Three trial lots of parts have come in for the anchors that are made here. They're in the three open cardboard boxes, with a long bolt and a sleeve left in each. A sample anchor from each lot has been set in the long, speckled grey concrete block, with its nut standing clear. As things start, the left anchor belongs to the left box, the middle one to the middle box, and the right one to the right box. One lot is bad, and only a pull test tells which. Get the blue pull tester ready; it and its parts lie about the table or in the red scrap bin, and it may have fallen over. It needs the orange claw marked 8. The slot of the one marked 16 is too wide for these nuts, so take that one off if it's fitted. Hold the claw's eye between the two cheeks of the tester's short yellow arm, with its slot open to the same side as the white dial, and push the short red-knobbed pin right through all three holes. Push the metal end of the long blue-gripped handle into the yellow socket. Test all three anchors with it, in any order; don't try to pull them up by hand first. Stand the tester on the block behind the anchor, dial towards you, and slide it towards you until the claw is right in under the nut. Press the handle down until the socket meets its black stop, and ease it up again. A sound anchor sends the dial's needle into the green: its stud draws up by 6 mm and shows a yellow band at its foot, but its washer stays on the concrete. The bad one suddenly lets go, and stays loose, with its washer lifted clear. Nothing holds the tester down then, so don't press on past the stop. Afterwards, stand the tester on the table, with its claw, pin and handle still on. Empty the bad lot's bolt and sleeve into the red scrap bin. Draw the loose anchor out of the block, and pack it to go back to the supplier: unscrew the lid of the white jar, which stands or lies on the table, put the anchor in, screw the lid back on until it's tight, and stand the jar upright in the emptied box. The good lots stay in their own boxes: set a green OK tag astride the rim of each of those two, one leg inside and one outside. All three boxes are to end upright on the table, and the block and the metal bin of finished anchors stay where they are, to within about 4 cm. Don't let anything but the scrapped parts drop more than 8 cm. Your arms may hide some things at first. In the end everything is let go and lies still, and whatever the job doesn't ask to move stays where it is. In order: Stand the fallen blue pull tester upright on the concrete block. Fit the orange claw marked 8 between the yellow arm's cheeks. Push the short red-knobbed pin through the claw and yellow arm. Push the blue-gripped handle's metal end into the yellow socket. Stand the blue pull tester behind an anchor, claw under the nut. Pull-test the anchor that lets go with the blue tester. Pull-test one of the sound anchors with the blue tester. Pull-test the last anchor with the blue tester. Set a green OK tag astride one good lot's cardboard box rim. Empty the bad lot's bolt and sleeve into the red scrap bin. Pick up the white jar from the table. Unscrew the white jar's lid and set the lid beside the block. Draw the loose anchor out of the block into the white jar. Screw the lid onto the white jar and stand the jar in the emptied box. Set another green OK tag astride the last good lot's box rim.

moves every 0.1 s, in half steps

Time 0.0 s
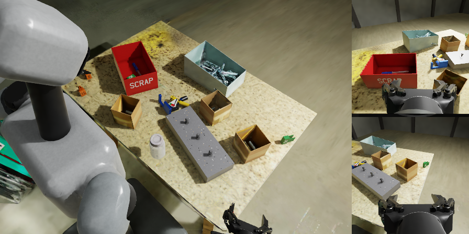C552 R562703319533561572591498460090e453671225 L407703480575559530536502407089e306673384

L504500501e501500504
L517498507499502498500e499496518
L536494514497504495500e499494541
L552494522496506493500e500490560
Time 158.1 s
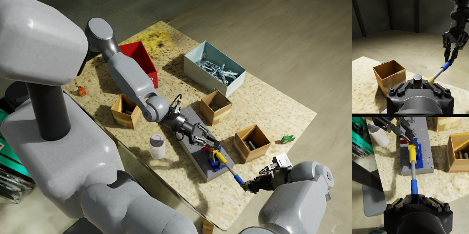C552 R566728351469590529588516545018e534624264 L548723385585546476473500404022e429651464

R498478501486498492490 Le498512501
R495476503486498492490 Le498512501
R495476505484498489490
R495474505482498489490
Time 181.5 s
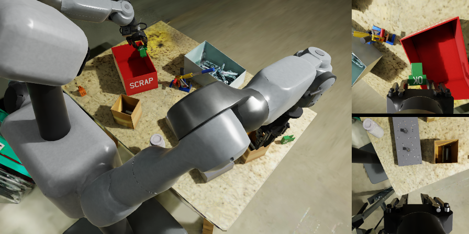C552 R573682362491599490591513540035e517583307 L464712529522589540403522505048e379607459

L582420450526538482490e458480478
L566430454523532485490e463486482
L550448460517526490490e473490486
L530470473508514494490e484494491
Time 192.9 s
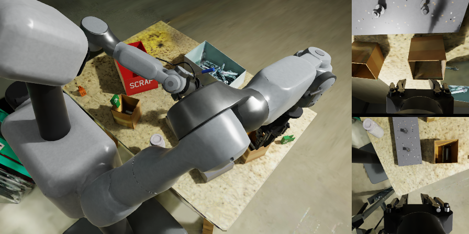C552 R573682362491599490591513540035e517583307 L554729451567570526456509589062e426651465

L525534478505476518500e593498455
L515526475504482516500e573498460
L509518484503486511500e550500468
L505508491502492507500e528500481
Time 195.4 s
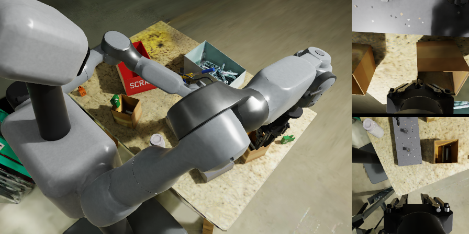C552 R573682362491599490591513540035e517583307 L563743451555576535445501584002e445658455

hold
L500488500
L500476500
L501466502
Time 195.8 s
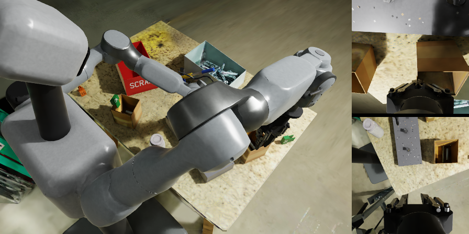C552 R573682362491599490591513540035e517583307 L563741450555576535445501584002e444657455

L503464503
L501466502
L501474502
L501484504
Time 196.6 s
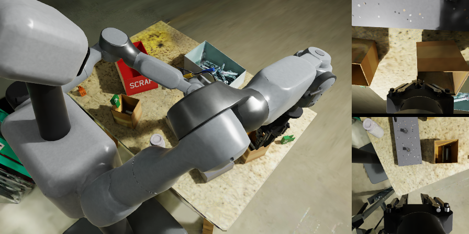C552 R573682362491599490591513540035e517583307 L564736450555576535446501584002e443655456

L501496504
L501496504
L501496502
L501496502
L501496502
L501496502
L501496502
L501496504
L499498502
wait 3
L498492501e500490500
L492474500499500502498e498464501
L482454497497502503498e491430504
L472434497495502503498e483400502
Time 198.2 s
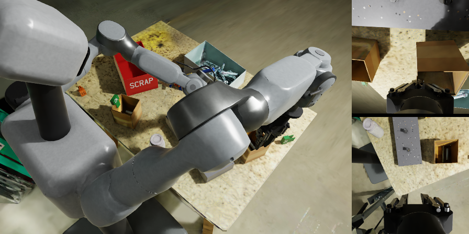C552 R573682362491599490591513540035e517583307 L561729449554577533446503584002e442645456

L456424503495498505498e471380498
L442420509495494505498e463370490
L430422514495490505498e453368483
L420426520495486505498e447374475
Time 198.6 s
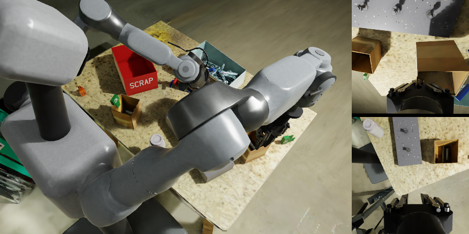C552 R573682362491599490591513540035e517583307 L548714451549581531440506580002e434621454

L420432520493484504498e444388470
L428444520493486502498e446406469
L443458518496488501498e457432474
L462476510498492501498e474460482
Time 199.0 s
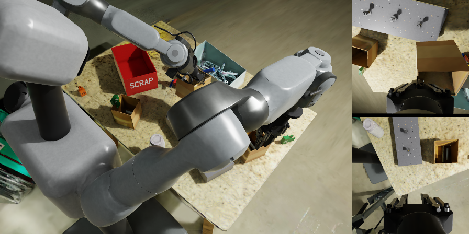C552 R573682362491599490591513540035e517583307 L535703454545583532433509573002e425603449

L484492504e491484494
L496500501
hold
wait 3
L499500504498496499498e498498499
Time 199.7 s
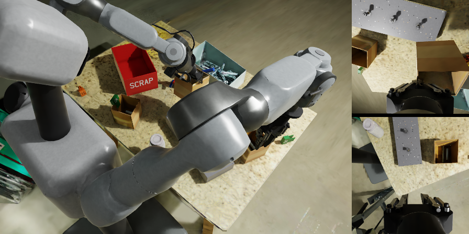C552 R573682362491599490591513540035e517583307 L534703454545584532432509573002e423601448

L495498511491490495498e487496503
L491494525481482487498e471494509
L488488542473472478498e455492513
L485484556466464472498e444490514
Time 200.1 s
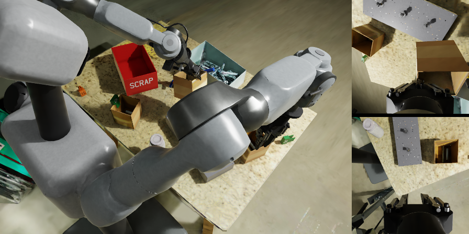C552 R573682362491599490591513540035e517583307 L532701459550583525424529558002e416600450

L482472574464456465498e434492515
L478460598463448459498e423494516
L470450618465442455498e417496515
L453444643467436452498e413500514
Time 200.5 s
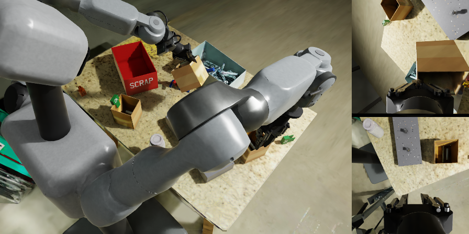C552 R573682362491599490591513540035e517583307 L527692481566571527425565513002e400599453

L433442662472432449498e410504511
L408450672476430450498e409510508
L383462673479428455498e413514507
L362478666484430460498e418518505
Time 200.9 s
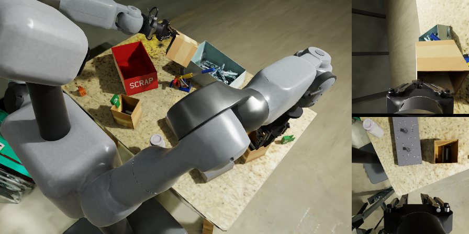C552 R573682362491599490591513540035e517583307 L507682517567552552460585467002e382602455

L352492648486432467498e425522502
L349508623488438476498e434522501
L360514597491448481498e444520499
L377522570492456485498e455518498
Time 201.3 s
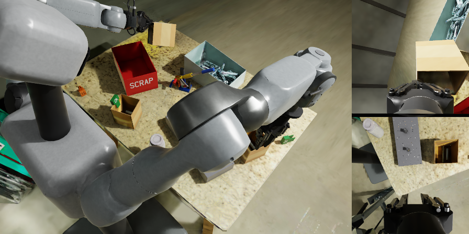C552 R573682362491599490591513540035e517583307 L476684541548547574494586449002e369606455

L406520547494468490498e467514499
L448512523497484495498e482508499
L481504507499494498498e492502500
hold
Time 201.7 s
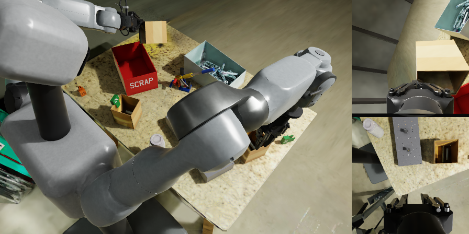C552 R573682362491599490591513540035e517583307 L466686546541547578503585447002e365608455

hold
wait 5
L492506498504500493498
L483512493506500487498
L476526487504500485498e473514499
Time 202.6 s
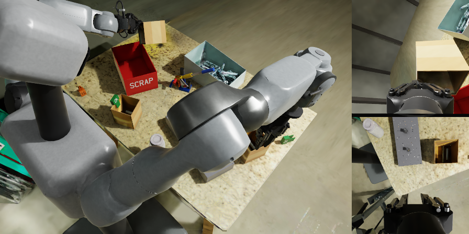C552 R573682362491599490591513540035e517583307 L465687545544541580509586450002e361611455

L480522488507500483498e480512499
L486518492504500493498
L486518492503502490498
L484514491506502485498
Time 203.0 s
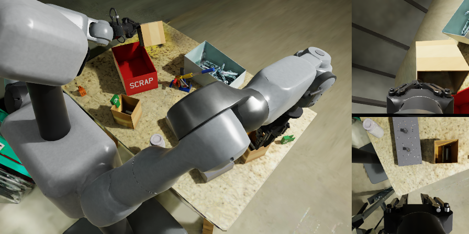C552 R573682362491599490591513540035e517583307 L462689544548533581518587454002e357614455

L474528489504500485498e474530503
L480522488507500483498e479528502
L486514492505500491498
L484520491503500490498
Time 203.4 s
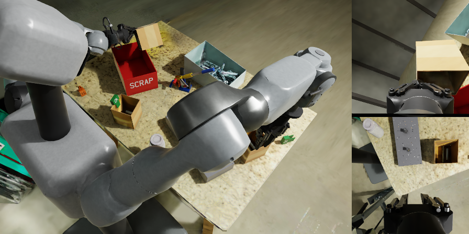C552 R573682362491599490591513540035e517583307 L458693542551525583527587458002e352621456

L482512491507500483498
L474522489505500483498
L478520488504502485498
L480514490507500483498
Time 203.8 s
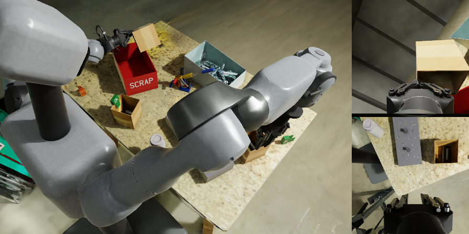C552 R573682362491599490591513540035e517583307 L454694541553513583538584462002e346628456

L478514490507500481498
L475520487507500481498
L478516490506500487498
L480516490504500486498
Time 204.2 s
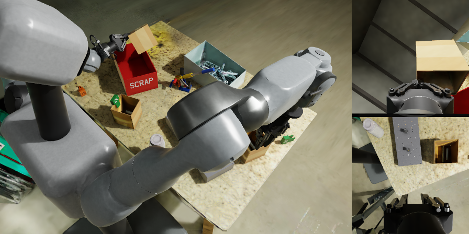C552 R573682362491599490591513540035e517583307 L449696539554502584549581466002e342636455

L479512492507500481498
L475518491507500483498
L479516494506500487498
L483514495506500487498
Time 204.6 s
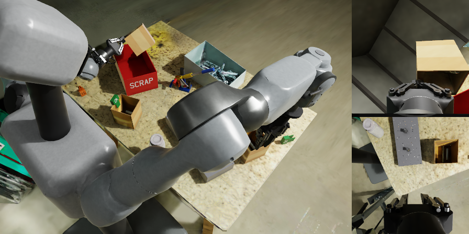C552 R573682362491599490591513540035e517583307 L445698537554491584559575470002e340643456

L483514495506500487498
L485516494503500488498
L487514494503500490498
L491512495504500493498
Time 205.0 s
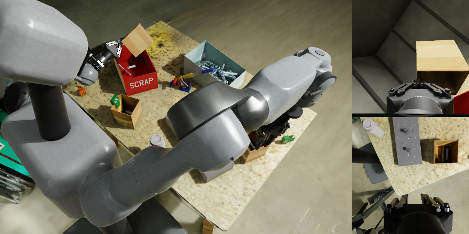C552 R573682362491599490591513540035e517583307 L442700536552483584566571473002e342645457

L491512495504500493498
L495510496
L495510496501502496498e499512502
L495506496504502493498e501516502
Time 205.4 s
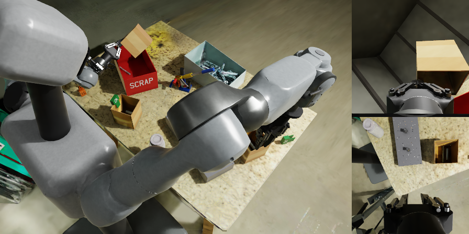C552 R573682362491599490591513540035e517583307 L441701535552479583569568474002e345646459

L490510497504500495498
L492510498501500496498
L495508496502500494498
L495508496504502495498
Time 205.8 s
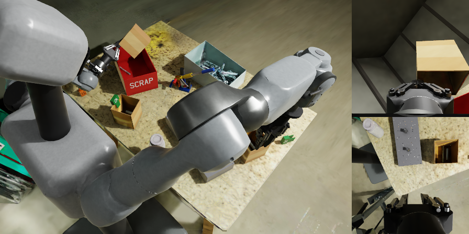C552 R573682362491599490591513540035e517583307 L439702535550475583572565476002e346648460

L497510495503502497498e498518499
L492510498501500496498e494520498
L490508497502500494498
L493508496504500495498
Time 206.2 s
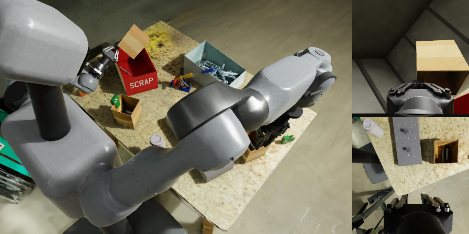C552 R573682362491599490591513540035e517583307 L437703534549471582575562477002e346650460

L497510497504502495498
L499508498e491518495
L501506498e482518491
L496502501
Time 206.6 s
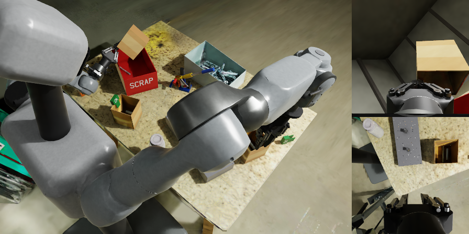C552 R573682362491599490591513540035e517583307 L437703534549469582576560478002e346653460

hold
hold
L502504499
L502504499
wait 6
L521496493501504502498e505498504
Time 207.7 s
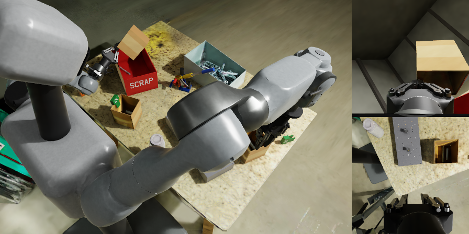C552 R573682362491599490591513540035e517583307 L437704534550469581576561477002e348652461

L580482474508520510498e522492512
L655466441516542519498e544482522
L711454404526558526498e566470532
L736454365536566535498e584458535
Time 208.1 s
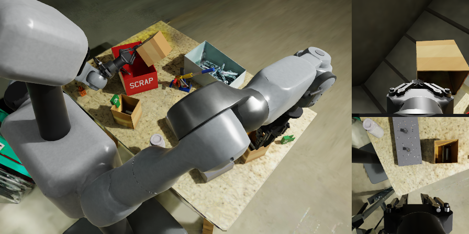C552 R573682362491599490591513540035e517583307 L472698517578470555553577465002e358648465

L739460331548572544498e597442531
L720476307559572551498e606428522
L682498309571566552498e611418511
L645518326579560553498e613410497
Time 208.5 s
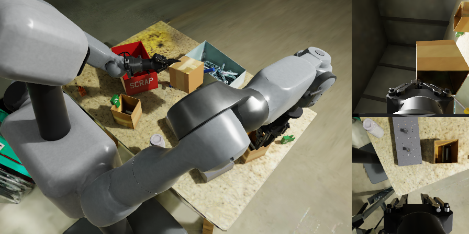C552 R573682362491599490591513540035e517583307 L516697477600495497504600493002e380633469

L610532362586550550498e609406482
L582528404590540541498e600406469
L563520444586532534498e588412460
L550508476578522525498e574422456
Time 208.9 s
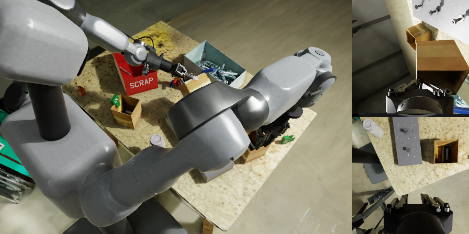C552 R573682362491599490591513540035e517583307 L532703459592534479482581556002e400615463

L540496496566516516498e557436457
L528492503549510511498e541452463
L516492509529504506498e523472477
L507494504512502501498e506488491
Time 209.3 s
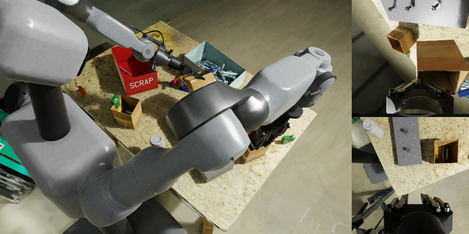C552 R573682362491599490591513540035e517583307 L538702458588546486482558579002e408606457

hold
hold
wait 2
L502504501e502500501
L509516498505500505498e510506503
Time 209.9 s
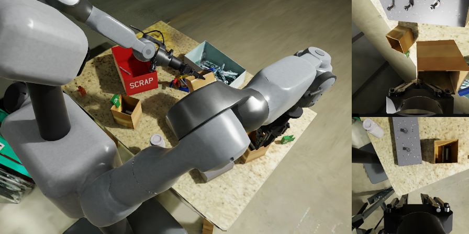C552 R573682362491599490591513540035e517583307 L538703459587547487482557580002e409607457

L521534491507500512498e521516506
L534544482508500515498e533526507
L541554480512498516498e544534508
L546560477516498519498e549542509
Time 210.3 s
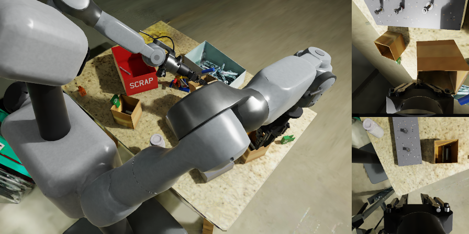C552 R573682362491599490591513540035e517583307 L544713457581558493474547585002e416612458

L549560474518498519498e554552508
L552556475518496517498e556558507
L553552473518494517498e559564504
L550546474521494516498e558570501
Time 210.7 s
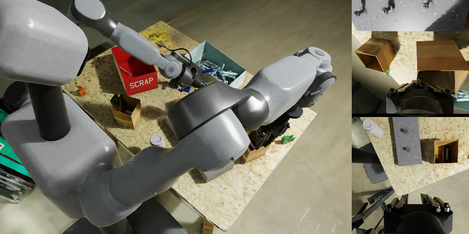C552 R573682362491599490591513540035e517583307 L554725453572569506465529589002e428624459

L548536478519492513498e554574498
L540532482517488513498e551576495
L535524487515486512498e548574492
L528518489514486510498e540570490
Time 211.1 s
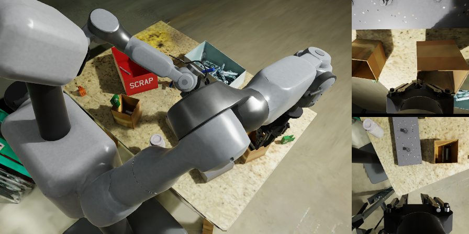C552 R573682362491599490591513540035e517583307 L561731451563574523455511589002e438639458

L520512495512486508498e534566489
L512510495510486509498e528558489
L507508498506488508498e522548487
L505506497505492505498e515534492
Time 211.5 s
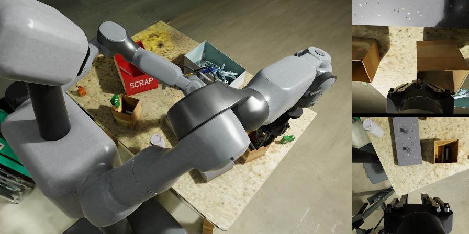C552 R573682362491599490591513540035e517583307 L563733450556575534447502585002e443650456

L501504502503494503498e507520496
Le502508499
hold
hold
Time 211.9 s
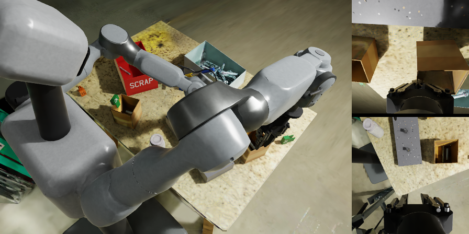C552 R573682362491599490591513540035e517583307 L564733451555576536445501584002e444652455

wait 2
L498512499
L498524499
L499532498
L501532498
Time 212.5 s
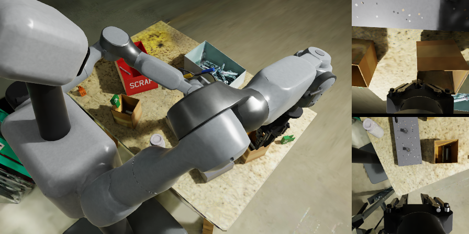C552 R573682362491599490591513540035e517583307 L564738450555576536445501584002e445654455

L500520500e498522501
L499520502e496522501
L500524500
L498522499
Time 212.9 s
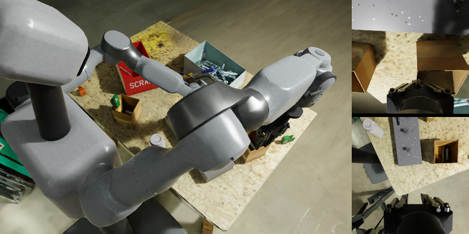C552 R573682362491599490591513540035e517583307 L564742450555576536445501584002e445658455

L498512499500500500528
L500502500500500500528
L500502500500500500521
L500502500500500500506
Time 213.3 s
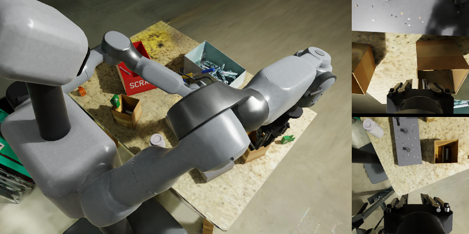C552 R573682362491599490591513540035e517583307 L564743451555576536445500584029e445658455

hold
hold
hold
L493492494498500499540
L488484491498500499540
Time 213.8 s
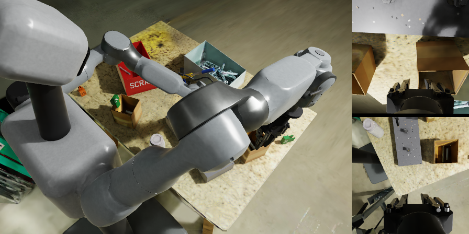C552 R573682362491599490591513540035e517583307 L563742450555576535445501584051e444658455

L486476490500500500540
L487474488500502500529
L485474488500502500517
L482476491500500500507
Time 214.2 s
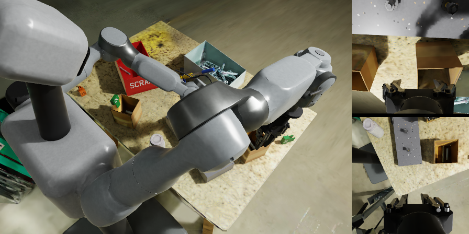C552 R573682362491599490591513540035e517583307 L560738448555576535445500584088e442655457

L488482491
L490482491
L486478490
L489480493e487504509
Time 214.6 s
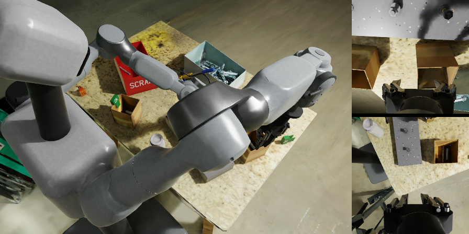C552 R573682362491599490591513540035e517583307 L557734446555576535445500584088e441654458

L495490496e492508506
hold
hold
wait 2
L496498501e499496502
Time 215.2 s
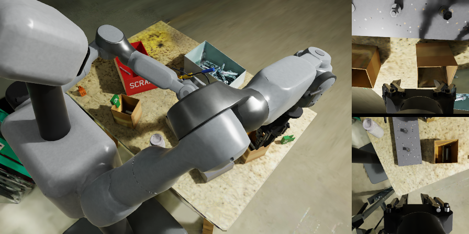C552 R573682362491599490591513540035e517583307 L557733446555576535446501584088e440654458

L485494500496496505500e498484501
L471488500493490511500e498466499
L458478501490488514500e496450499
L447474496489488518500e494440500
